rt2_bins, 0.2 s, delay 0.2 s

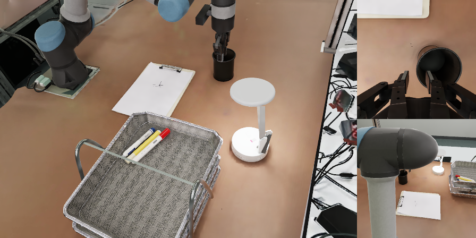R 627 175 134, -1 0 -100, -2 100 0, 30. Camera 884 -623 729, -35 57 -74, 91 41 -10

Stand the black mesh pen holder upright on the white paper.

0 128 128 118 128 128 128 165
